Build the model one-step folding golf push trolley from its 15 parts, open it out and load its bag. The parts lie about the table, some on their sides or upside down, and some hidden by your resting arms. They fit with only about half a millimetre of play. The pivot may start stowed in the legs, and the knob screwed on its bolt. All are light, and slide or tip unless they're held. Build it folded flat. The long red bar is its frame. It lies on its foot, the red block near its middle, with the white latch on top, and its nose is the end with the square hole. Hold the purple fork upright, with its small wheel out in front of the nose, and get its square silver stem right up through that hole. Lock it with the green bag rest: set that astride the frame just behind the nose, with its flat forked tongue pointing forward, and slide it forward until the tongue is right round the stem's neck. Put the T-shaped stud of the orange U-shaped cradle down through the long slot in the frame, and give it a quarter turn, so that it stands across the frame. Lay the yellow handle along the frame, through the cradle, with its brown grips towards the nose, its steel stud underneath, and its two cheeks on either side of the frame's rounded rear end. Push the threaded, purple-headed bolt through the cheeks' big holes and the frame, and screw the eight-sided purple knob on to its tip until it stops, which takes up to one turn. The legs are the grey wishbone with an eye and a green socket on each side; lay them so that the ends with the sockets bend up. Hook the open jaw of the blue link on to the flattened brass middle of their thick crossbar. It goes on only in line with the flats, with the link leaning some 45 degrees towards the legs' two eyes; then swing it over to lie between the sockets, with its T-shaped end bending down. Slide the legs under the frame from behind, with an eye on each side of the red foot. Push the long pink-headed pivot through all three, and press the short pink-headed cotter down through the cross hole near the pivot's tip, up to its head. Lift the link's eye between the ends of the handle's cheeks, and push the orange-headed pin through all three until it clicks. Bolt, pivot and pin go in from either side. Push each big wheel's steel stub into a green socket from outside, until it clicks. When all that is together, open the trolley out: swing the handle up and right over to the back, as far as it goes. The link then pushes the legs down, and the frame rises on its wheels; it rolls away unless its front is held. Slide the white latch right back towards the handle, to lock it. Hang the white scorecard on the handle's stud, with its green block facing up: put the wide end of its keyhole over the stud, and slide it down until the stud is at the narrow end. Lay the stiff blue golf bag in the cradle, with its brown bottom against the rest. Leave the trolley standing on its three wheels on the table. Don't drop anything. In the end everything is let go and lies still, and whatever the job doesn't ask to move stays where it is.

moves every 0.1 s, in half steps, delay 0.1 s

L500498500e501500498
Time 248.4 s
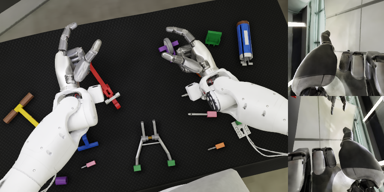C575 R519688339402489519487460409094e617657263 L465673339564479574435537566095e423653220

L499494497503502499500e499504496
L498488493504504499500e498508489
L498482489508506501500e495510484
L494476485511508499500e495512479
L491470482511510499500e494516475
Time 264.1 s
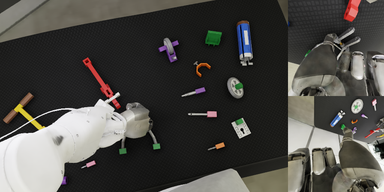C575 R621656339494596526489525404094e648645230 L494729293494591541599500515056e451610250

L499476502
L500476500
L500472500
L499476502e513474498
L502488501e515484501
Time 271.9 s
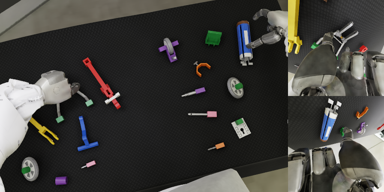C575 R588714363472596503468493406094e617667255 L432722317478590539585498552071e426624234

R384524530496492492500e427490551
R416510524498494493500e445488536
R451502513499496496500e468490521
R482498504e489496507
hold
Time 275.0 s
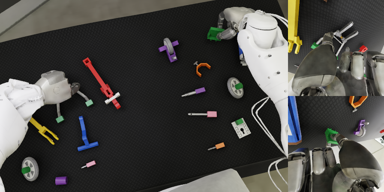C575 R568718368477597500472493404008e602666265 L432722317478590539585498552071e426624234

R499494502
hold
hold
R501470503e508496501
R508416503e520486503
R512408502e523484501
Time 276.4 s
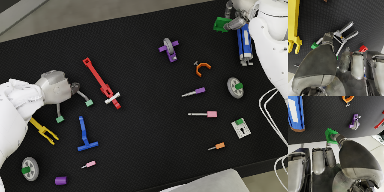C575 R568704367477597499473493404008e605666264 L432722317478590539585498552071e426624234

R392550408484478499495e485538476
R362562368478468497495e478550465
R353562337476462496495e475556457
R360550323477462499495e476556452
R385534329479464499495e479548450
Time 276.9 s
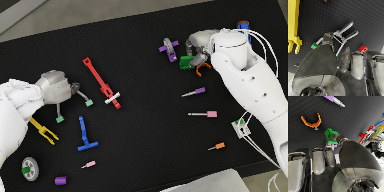C575 R533717331483595475501475403008e601676256 L432722317478590539585498552071e426624234

R417520361485472501495e483538458
R452508413491484501495e490522473
R484502467496494501495e497508490
R498500495
hold
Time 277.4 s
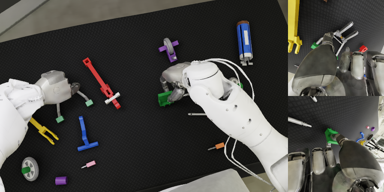C575 R522720311487593466514468406008e598682249 L432722317478590539585498552071e426624234

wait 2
R499510497
R499518497
R501520498
R501520498
R500514500
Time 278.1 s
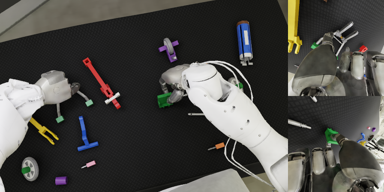C575 R521724310487593466515467407008e598682249 L432722317478590539585498552071e426624234

R502508501
R502506501
R502506501e508492507
R502504501e508492507
hold
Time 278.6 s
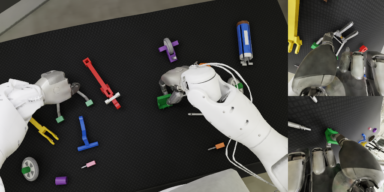C575 R522725310487593466515467407008e599682249 L432722317478590539585498552071e426624234

R499500502500500500514
R499500502500500500511
R500500500500500500507
hold
hold
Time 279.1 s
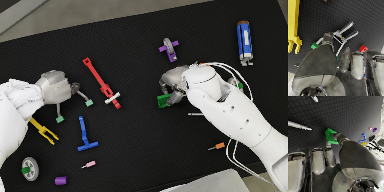C575 R522725310487593466515467407015e599681250 L432722317478590539585498552071e426624234

hold
R501490504
R504478508
R503474510
R503474510
R503474510
R503476510
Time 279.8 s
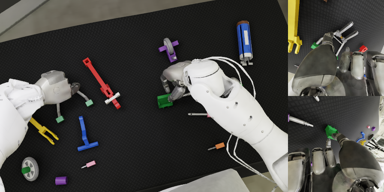C575 R523719313487593466514467407015e599680251 L432722317478590539585498552071e426624234

R501486504e507490511
R500496500e508492507
hold
hold
hold
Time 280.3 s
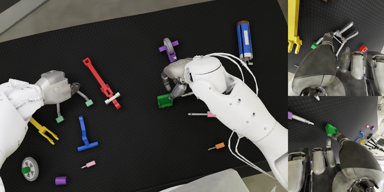C575 R523717313487593466515467407015e600679253 L432722317478590539585498552071e427624235

L527488520503498499500e508494507
L575462551508496494500e522484522
L585456555508496494500e526480524
L542478525e513490513
L508496503
hold
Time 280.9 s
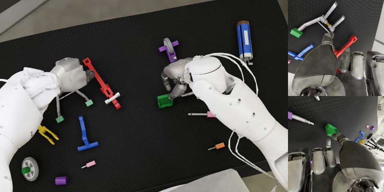C575 R523717313487593466515467407015e600679253 L445715326480588542584493554071e430622239

hold
hold
L523506519503498499500e513514511
L573518551506496494500e538538532
L586524551507496492500e543542534
L548514521e522520516
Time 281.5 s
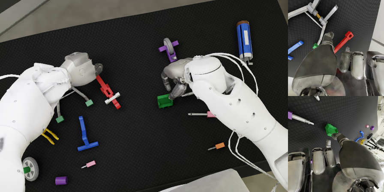C575 R523717313487593466515467407015e600679253 L456718334482587545582488556071e434625241

L509504503
hold
hold
hold
L499508504500500500460
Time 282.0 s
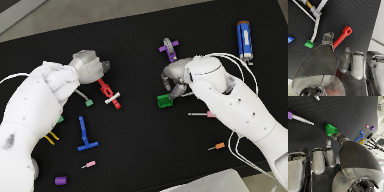C575 R523717313487593466515467407015e600679253 L458718334482587545582488556072e437628243

L497514508500500500460
L499518508500500500481
L499518508
L500518506
L497516508
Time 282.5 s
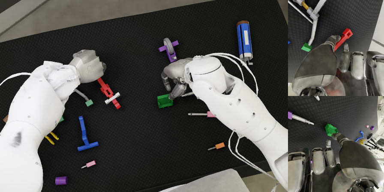C575 R523717313487593466515467407015e600679253 L457723337482587545582488556027e439632245

L497516508
L500516506
L501510504
L500504500
hold
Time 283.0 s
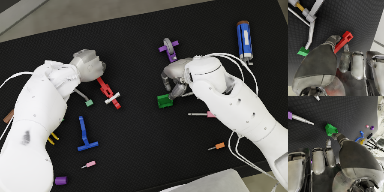C575 R523717313487593466515467407015e600679253 L456726338482587545582488556027e442636245

L500500500498500499475
L500500500500500500475
L502500501500502500492
L500500500500502500492
L502500501500500500492
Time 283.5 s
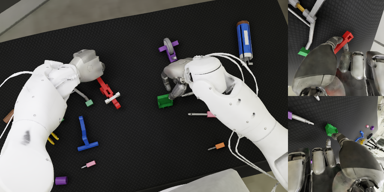C575 R523717313487593466515467407015e600679253 L456726338482587545582488556011e442636245

L498488499
L498476499
L497474503
L499476502
L500474500
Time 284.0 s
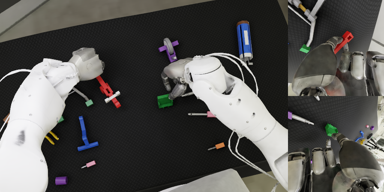C575 R523717313487593466515467407015e600679253 L456721338482587545582488556011e440633245

L497474501
L497486501
hold
hold
hold
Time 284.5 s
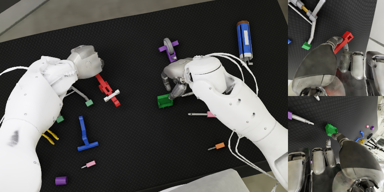C575 R523717313487593466515467407015e601677254 L456718338482587545582488556011e439630244

R498490512504500501500e504494508
R494466542514500509500e512478521
R493436576526502517500e524460536
R498408603537502521500e534444543
R505384614543500523500e537432545
R513372610545500522500e539428539
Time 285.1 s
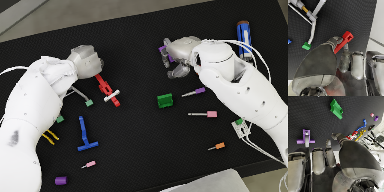C575 R522698334471595491517496402015e606668261 L456718338482587545582488556011e439630244

R517376593542498519500e536434529
R519398568533496516500e530446519
R515436541520498509500e519466511
R507476515508500503500e507488504
R501496503
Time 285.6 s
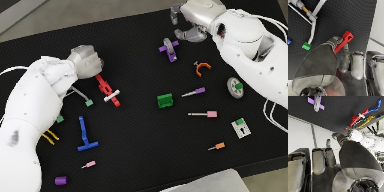C575 R525676350460591514518523404015e613656266 L456718338482587545582488556011e439630244

hold
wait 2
R499508504e498502499
R500526513501500503500e496506499
R500550523504502506500e492510497
R502574530509502505500e489516496
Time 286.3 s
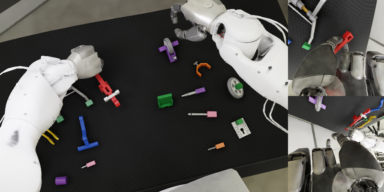C575 R525682353459590516517525405015e612657266 L456718338482587545582488556011e439630244

R506590532511498504500e486518497
R512600527514496503500e484520497
R516602520517494500500e485520495
R520600509516492495500e485520495
R523590501516490495500e486520493
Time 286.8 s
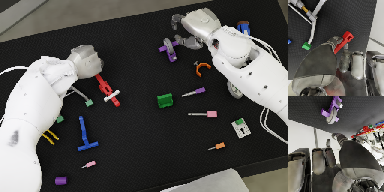C575 R529708359457586527521538410015e608662265 L456718338482587545582488556011e439630244

R521578495515488494500e487516494
R516560491511490493500e491512497
R508534494506494496500e494508498
R503512499e496502499
hold
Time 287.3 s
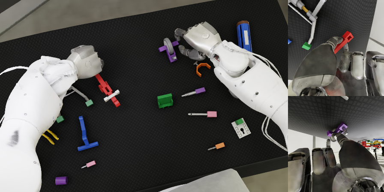C575 R533721358459586531529544415015e606665264 L456718338482587545582488556011e439630244

hold
hold
hold
R494510504502500501511
R489518507502500501511
R487518506500500500505
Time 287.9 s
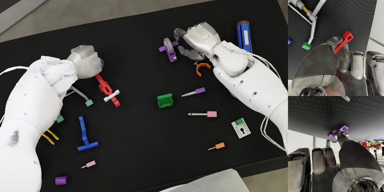C575 R532723359459585532529545415024e604665264 L456718338482587545582488556011e439630244

R489514507
R492514506
R492516506
R490514505
R493508502
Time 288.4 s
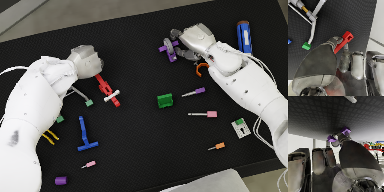C575 R530727361459585532528545415024e598667265 L456718338482587545582488556011e439630244

hold
hold
R500500500500500500475
R500500500500500500475
R500500500500500500490
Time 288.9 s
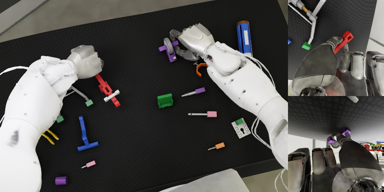C575 R530728361459585532528545415013e597667266 L456718338482587545582488556011e439630244

R500500500500500500490
R500500500500500500490
R500488500
R500476500
R504476501
R504476501
R502474501
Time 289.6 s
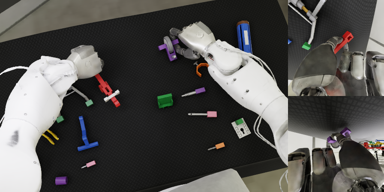C575 R530723360459586531529545415013e600666266 L456718338482587545582488556011e439630244

R501476503
R501488503
R502496501
hold
hold
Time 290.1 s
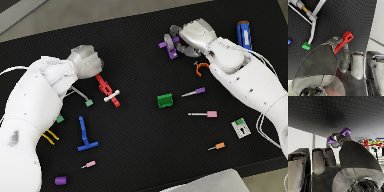C575 R530720360459585532529545415013e601664266 L456718338482587545582488556011e439630244

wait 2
R478502497493504502490e489498507
R422508481478510503490e460492518
R369514457463514498490e431484529
R353516430457512489490e416476530
R376514423462508483490e422472524
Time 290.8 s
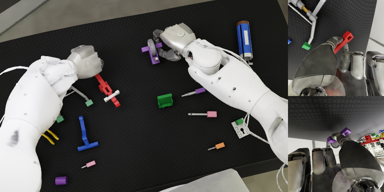C575 R507723352464592513520521404013e592662270 L456718338482587545582488556011e439630244

R424510444476504483490e446480515
R470502477492500493490e479492505
R495500496
hold
hold
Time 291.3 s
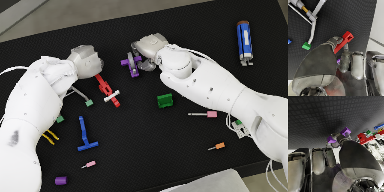C575 R497724345470595503520510402013e583659272 L456718338482587545582488556011e439630244

hold
R500502500
R500504500
R500506500
R500508500
R498506499
R498506499
R500508500
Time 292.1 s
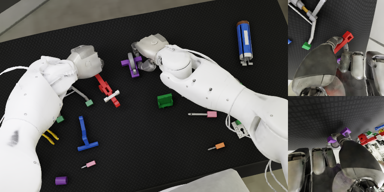C575 R497726345470595503520509402013e582659272 L456718338482587545582488556011e439630244

R500508500
R498506499
R498506499
hold
hold
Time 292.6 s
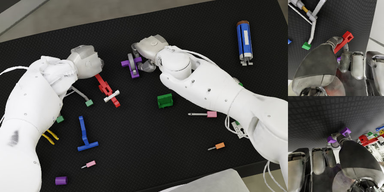C575 R497727345470595503520509402013e581660272 L456718338482587545582488556011e438628244

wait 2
L523480500501504498492e499484502
L563444494503514499492e496450501
L566436493504516499492e496444499
L528466497502508501492e498472499
L503494499
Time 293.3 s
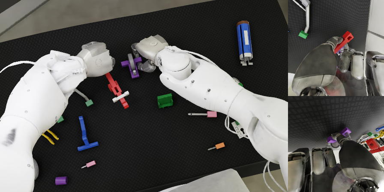C575 R497727345470595503520510402013e581660272 L467708337487587548587487548011e439622245

hold
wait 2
L560514487503514499492e516498510
L671540447506544496492e549496530
L688542427506548494492e557494532
L590520459502524494492e529496514
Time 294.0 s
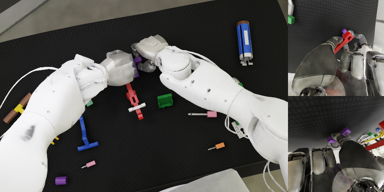C575 R497727345470595503520510402013e581660272 L493714327501585552595483526011e444621248

L515502493
hold
hold
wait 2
L500504500
L500506500498500499492
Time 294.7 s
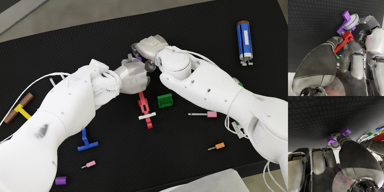C575 R497727345470595503520510402013e581660272 L495715326503585552595482524011e447621249

L500508500496500499492
L502508501496500499492
L502508501496500499492
L502506501
hold
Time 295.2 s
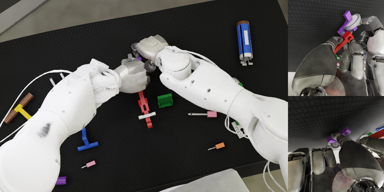C575 R497727345470595503520510402013e581660272 L495717327503587550595482525011e447623250

hold
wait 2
L501504498499500497492
L501508498
L498508499
L500506500
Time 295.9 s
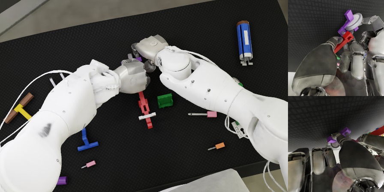C575 R497727345470595503520510402013e581660272 L495718326504587549595481525011e448624250

L500508500
L500510500
L500512500
L500512500
L500506500
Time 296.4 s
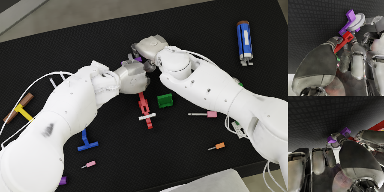C575 R497728345470595503520510402013e581660272 L495720326504587549595481525011e448626250

L500504500
L500506500
L500508500
L500506500
L500506500
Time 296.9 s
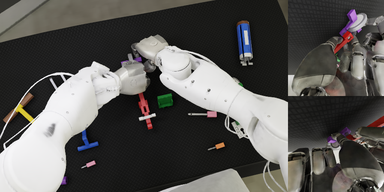C575 R497728345470595503520510402013e581660272 L495722326504587549595481525011e449627250

L500508500
L500508500
L500506500
L500506500
L500506500
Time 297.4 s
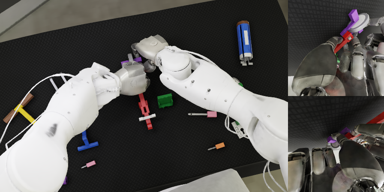C575 R497728345470595503520510402013e581660272 L495724326504587549595481525011e449628250

L500506500
L500506500
L500508500
L500506500
hold
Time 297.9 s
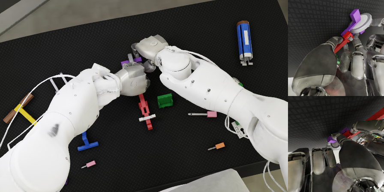C575 R497728345470595503520510402013e581660272 L495725326504587549595481525011e450630251

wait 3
L500500500500500500514
L500500500500500500511
L500500500500500500507
hold
hold
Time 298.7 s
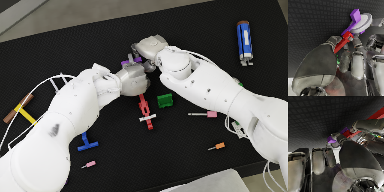C575 R497728345470595503520510402013e581660272 L495725326505587549595481525018e449629250

hold
L498490493
L498478489
L497474490
L498476489
L496476488
L495476490
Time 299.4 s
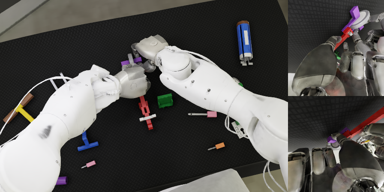C575 R497728345470595503520510402013e581660272 L495719323505587549595481524018e446624249

L498486495
L498496499
hold
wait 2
L499498502499496497500e500498500
L501490503498490493500e496494499
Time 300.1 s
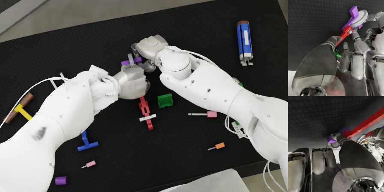C575 R497728345470595503520510402013e581660272 L495717322505587549595481526018e445621248

L503482503496482488500e491490495
L501474504491472482500e487484494
L499468504491466478500e486478491
L494464504489460477500e483476488
L490464503485454476500e482474485
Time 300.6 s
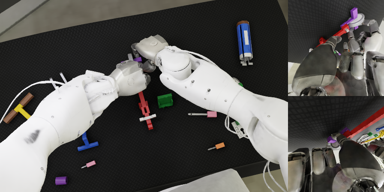C575 R497728345470595503520510402013e581660272 L495710323507590543580469552018e442616246

L487464500482452473500e482472485
L483468494479450474500e481472483
L479472487479450476500e481472481
L479478480476452477500e481472481
L479484476474454478500e483474481
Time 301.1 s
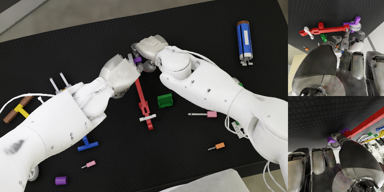C575 R497728345470595503520510402013e581660272 L491702320512595529539468587018e437609242

L480488472475456481500e484476480
L483490469476460483500e485478482
L486494468477468486500e487482483
L489496471481474489500e490486486
L493498477486480493500e493490489
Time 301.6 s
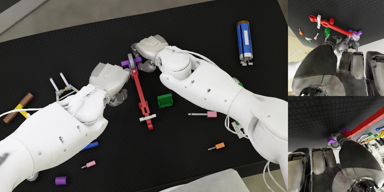C575 R497728345470595503520510402013e581660272 L487700312519597513503486599018e433604237

L496500486491490495500e496494494
L499500496497496497500e499498497
hold
hold
hold
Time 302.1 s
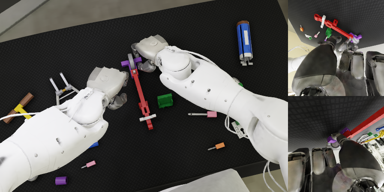C575 R497728345470595503520510402013e581660272 L487700310521597511498490599018e434604238

hold
L507508504496496499500e507504509
L528528516486486497500e529518531
L559552518474474495500e556534553
L592566509467470493500e574548561
L612570494463472490500e580556557
L608560482468478489500e572552544
